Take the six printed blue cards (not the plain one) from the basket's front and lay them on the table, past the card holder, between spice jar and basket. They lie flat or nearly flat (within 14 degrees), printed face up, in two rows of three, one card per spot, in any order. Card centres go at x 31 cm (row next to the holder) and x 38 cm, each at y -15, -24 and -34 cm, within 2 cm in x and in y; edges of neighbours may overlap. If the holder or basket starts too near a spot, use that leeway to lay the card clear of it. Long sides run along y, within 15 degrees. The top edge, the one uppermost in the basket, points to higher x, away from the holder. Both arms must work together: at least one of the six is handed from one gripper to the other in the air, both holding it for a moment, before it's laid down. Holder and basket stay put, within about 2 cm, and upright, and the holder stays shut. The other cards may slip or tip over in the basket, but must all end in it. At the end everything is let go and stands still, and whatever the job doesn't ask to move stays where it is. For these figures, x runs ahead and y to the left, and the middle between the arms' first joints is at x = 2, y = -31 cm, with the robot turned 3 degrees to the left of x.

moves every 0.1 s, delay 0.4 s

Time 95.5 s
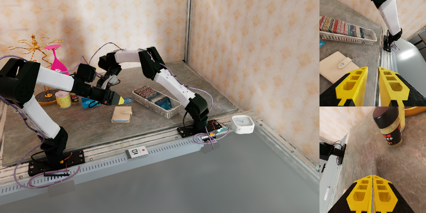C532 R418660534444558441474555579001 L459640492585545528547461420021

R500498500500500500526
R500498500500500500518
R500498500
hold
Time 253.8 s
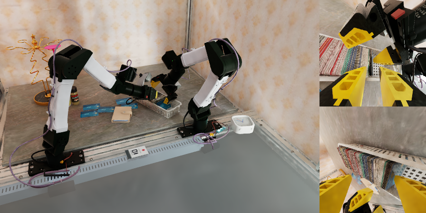C532 R499655533454584528562553442090 L494651524576546546564462433027

R507521490492500495500
R507521490492500495500
R506519491493500495500
R505517492494500496500
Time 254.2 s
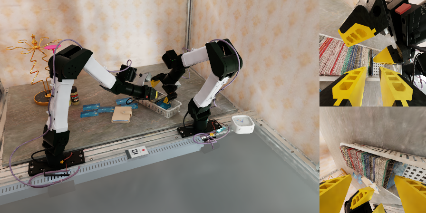C532 R499655533454584528562553442090 L494651524576546546564462433027

R505514492495500497500
R505512493496500497500
R505511493496500497500
R505511493496500498500
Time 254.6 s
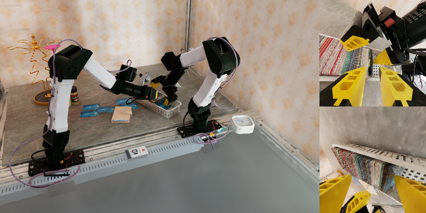C532 R500659533456587524563549440090 L494651524576546546564462433027

R505511493496500498500
R504511493497500498500
R504511493497500498500
R504510493497500498500
R505511493497500498500
R505511493497500498500
R505510493497500498500
R505511493497500498500
R505511493497500498500
R507511489497500498500
R510511485496500498500
R510511484496500497500
R510511484496500497500
R510512485496500497500
R509513487495500497500
R507514489495500497500
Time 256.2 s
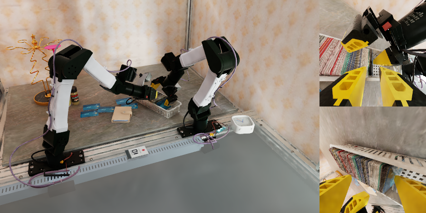C532 R500659532457587524563548439090 L494651524576546546564462433027

R505513492495500497500
R504514494495500497500
R503511495496500497500
R502506497
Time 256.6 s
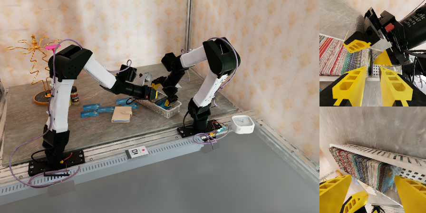C532 R500659532456587524563548440090 L494651524576546546564462433027

R502504497
R502503497
R502503497
R502503497
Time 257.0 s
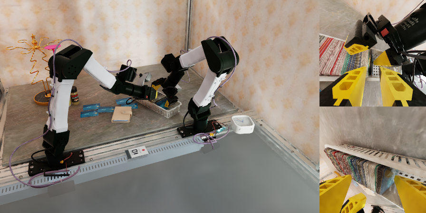C532 R500661532458588522564546438090 L494651524576546546564462433027

R502503497
R502503497
R502503497
R502503497
R502503497
R502503497
R502503497
R502502498
R501502498
R501504498 L501504499499500501500
R501505497 L501508497
R501504498498500499500 L502510497
R501505497 L502512497498501502492
R501505497 L502512497498501502492
R501503498 L501510497498501501494
R501503498 L501508497
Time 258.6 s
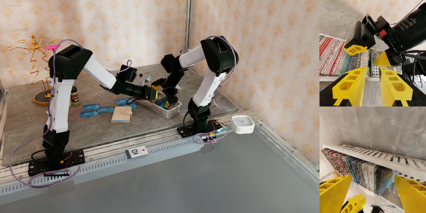C532 R501662531458588521564545438090 L494652524576546546564462433027

R501502499 L501506498
R501501499 L501504498
L500502499
L500500500
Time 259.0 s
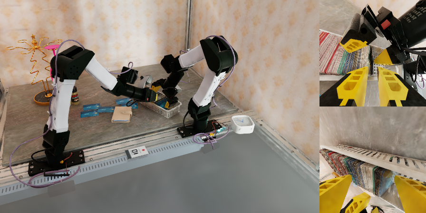C532 R501662531459589520564544438090 L494655524575548545564462434019

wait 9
R500499500500500500486 L500500500500500500504
R500497500501500501486
R499493501502500502489
R498488503504500503500
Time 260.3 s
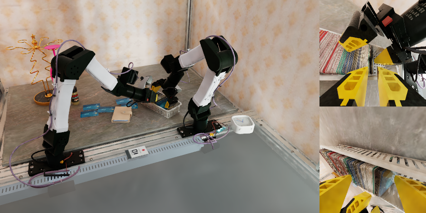C532 R501663531459589520565544438090 L494655523575549545564462434018

R497485503506500504495 L499500500500500500496
R496484504507500505500
R496484504507500505495
R497485505506500504500
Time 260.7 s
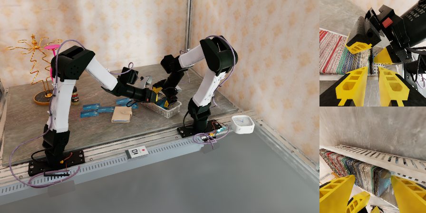C532 R501663531459589520565543437075 L494655523575549545564462434021

R497486504506500504494
R497486505506500504495
R497485505506500504493
R496485505507500505495
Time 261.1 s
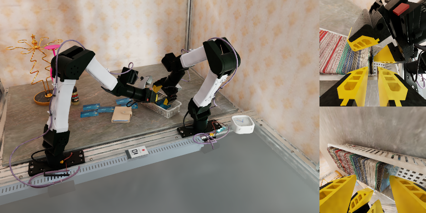C532 R501659531457587523564548439069 L494655523575549545564462434018

R496489505505500503495
R496493505504500503500
R497496505503500502500 L500500499500500500482
R497495505503500502500 L500500499500500500482
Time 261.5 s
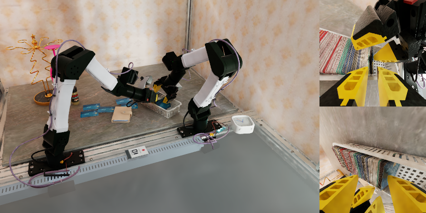C532 R501657531456586525563550440061 L494655523575549545564462434018

R497495505503500502500 L500500500500500500495
R497495505503500502500
R497495504503500502500
R496495504503500502500
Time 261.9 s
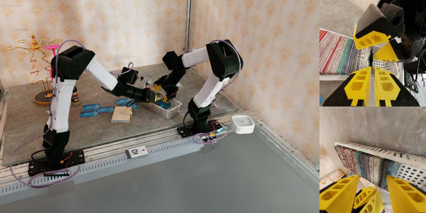C532 R501657531455585526562551441057 L494655523575549545564462434003

R496495504503500502495
R497495505503500502495
R497495505503500502500
R496495506503500502500
R496495506503500502500
R496495506503500502500
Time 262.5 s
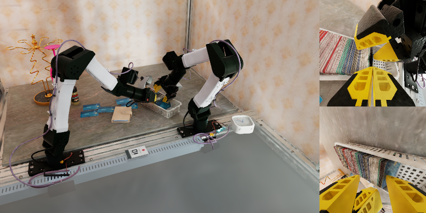C532 R501657531455586526563551441054 L494655523575549545564462434000

R497496503502500502500
R499498501501500501500
R500499499500500500500
R501500498499500500500
R502501497498500499514
R503502495498500499514
R502501496498500499508
R501501497
R501500498
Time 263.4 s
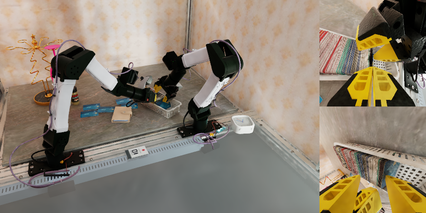C532 R501657531456586526563550441056 L494655523575549545564462434000

hold
hold
hold
hold
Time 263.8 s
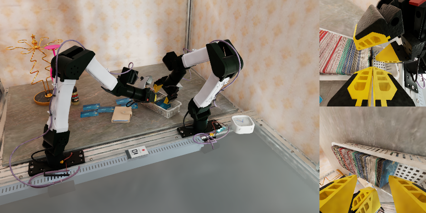C532 R501657530456587525563549440066 L494655523575549545564462434000

hold
hold
hold
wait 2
R497500504501500501506 L500500499500500500517
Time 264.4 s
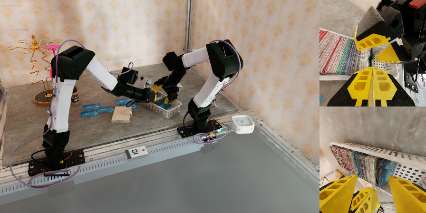C532 R502658530457587524563548440066 L494655523575549545564462434000

R495502507501500501506 L500500500500500500517
R495505507500500500509 L500500500500500500513
R494507508500500500507
R494506509501500501510
R493505511501500501507
R493503510
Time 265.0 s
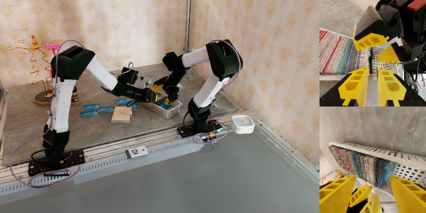C532 R502658530458588523564547439073 L494655523575549545564462434016

R493504510502500501507
R493503510502500502506
R493502510503500502500
R494500509503500502500
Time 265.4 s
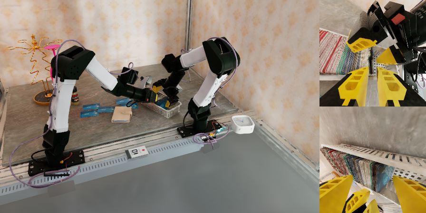C532 R502662530460589520565543437084 L494655523575549545564462434016

R494498508503500502500
R496499506502500501500
R498500503501500501500
R498501503
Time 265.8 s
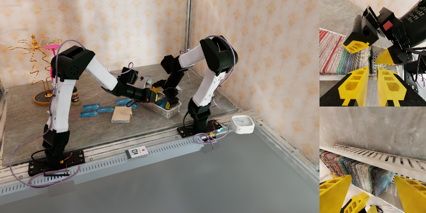C532 R501663530460590519565542437090 L494655523575549545564462434016

R498501503
R498500503
R498500503
R497500503
R497501503
R497500503
R498500503
R498500503
R498500503
R497500503
R497500503
R497501503
R499500502500500500476
R500500500500500500476
R500499499500500500488
R501501499
R500496500502500501500
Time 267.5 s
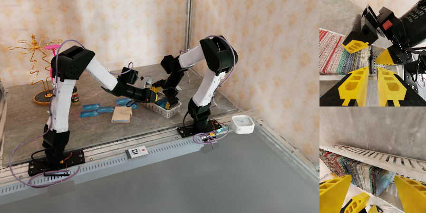C532 R501663530460590519565542437085 L494655523575549545564462434016

R499492501504500502500
R499490502505500503494
R499488503505500504494
R499490503505500503493
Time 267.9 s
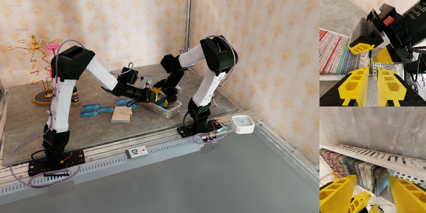C532 R501662531460590519565543437068 L494655523575549545564462434016

R498490503505500503500
R498490503505500503493
R498489504506500504495
R498489504506500504493
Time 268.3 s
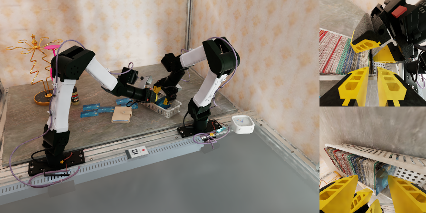C532 R501660531458588522564546438061 L494655523575549545564462434016

R497488504506500504495
R498494503504500502495
R498499503502500501500
R498501503
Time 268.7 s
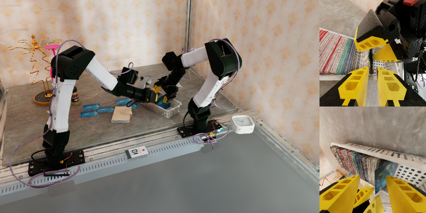C532 R501657531456587524563549440053 L494655523575549545564462434016

R499501503
R498501503
R499501503
R499501503
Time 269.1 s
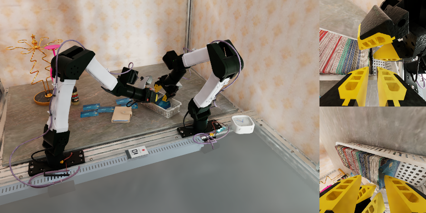C532 R501656531455585526563551441048 L494655523575549545564462434016

R499501503
R498501503
R498501503
R499501503
R499501503
R499501503
R499501503
R499501503
R498501503
R498501503
R498501503
R499501503
R499501503
R499501503 L500500500500500500493
R499501503 L500500500500500500493
R499501503
R498501503
R498501503
R498501503
R499501503 L501503499
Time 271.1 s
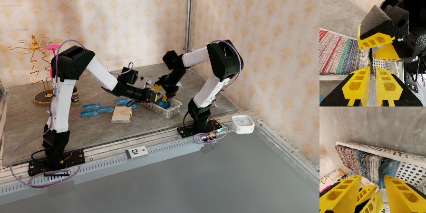C532 R501656531455585526563551441048 L494655523575549545564462434010

R499500503 L501506497499500501500
R499500503 L501507497
R499500503 L501507497
R499500503 L501507497
R499500503 L501506498
R498500502 L500505499
R498500502 L500504499499500501491
R498500502 L500504499499500501491
R499499503 L500504499
R498499503 L500504499
R498499503 L500504499
R498499502 L500504500
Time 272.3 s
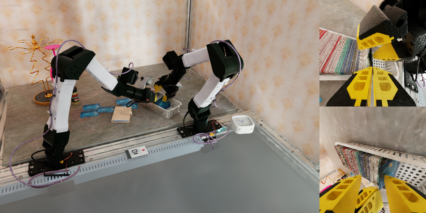C532 R501656531455585526563551441048 L494655523575549544564462434001

R498499503 L500504500
R498499503 L500503500
R498499503
R498499503
R498499503
R498498503
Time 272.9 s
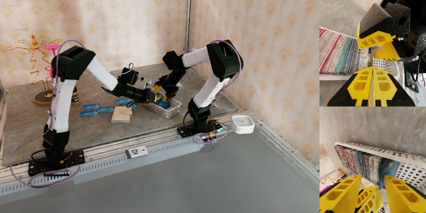C532 R501656531455585526563551441048 L494656523575549544564461434000

R498498503
R498498503
R498498503
R498498503
R498498503
R498498502
R498496503 L500500500500500500514
R498495503502500502500 L500500500500500500509
R498493503503500503500 L500500500500500500506
R498491503504500503500
R498490503504500503500
R498488503505500503500
R498489503504500503500
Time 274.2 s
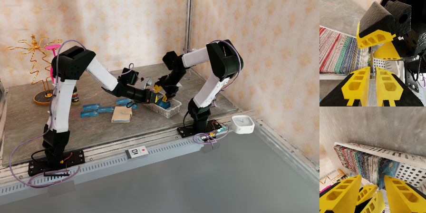C532 R501657531455586526563551441048 L494657523575550544564461434010

R497489503504500503500
R498490503504500503500 L500499501501500499492
R498490503504500503500 L500499501501500499492
R498491503503500502500
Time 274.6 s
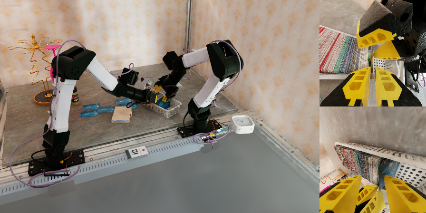C532 R501656531455585527562551441048 L494657523575550544564461434009

R498492502503500502500
R498492502502500502500
R498493502
R498493503
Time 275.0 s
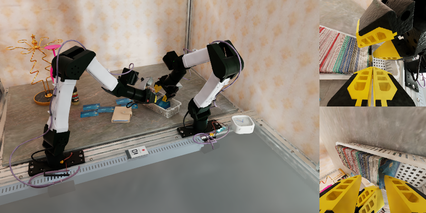C532 R501656531455585527562552441048 L494657523575550544564461434000

R498493502
R498493502
R498493502
R498493502
R498493502
R498493502
R498493502
R498494502
R498494502
R498496501
R498497501
R498496501
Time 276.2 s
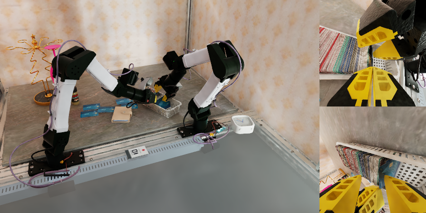C532 R501656531454585528562553442048 L494657523575549544564461434000

R498497501
R498496501
R498497501
R498496501
R498497501
R498497501
R498496501
R500497499500500500513
R502498497500500500513 L499500500
R503497495499500500525
R505499492498500499518
R505496492499500499522 L497490502
